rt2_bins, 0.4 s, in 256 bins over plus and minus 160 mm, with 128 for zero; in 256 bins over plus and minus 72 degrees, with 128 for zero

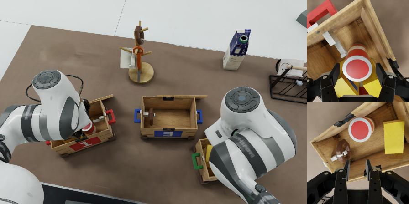R 394 -239 154, 2 -28 -96, 19 94 -28, 34. L 386 325 92, 1 2 -100, -100 -2 -1, 72. Camera 147 0 880, 44 9 -89, 19 -98 -1

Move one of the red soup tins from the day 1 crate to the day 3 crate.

0 128 128 128 128 128 128 155 128 128 128 128 128 128 46
